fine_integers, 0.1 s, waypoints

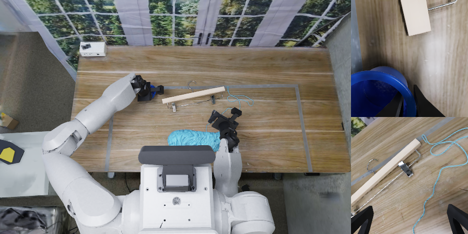R 443 -236 128, 77 1 -63, -33 -85 -41, 89. L 580 129 32, 0 -25 -97, -100 1 0, 12. Camera 48 10 1371, 30 -1 -95, -1 -100 1
44251,-23596,12762,-25393,7244,-11974,8906,57982,12943,3185,20795,-20970,2667,1215

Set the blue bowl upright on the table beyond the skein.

44251,-23596,12762,-25393,7244,-11974,8890,57882,12976,3140,20808,-20955,2573,3838
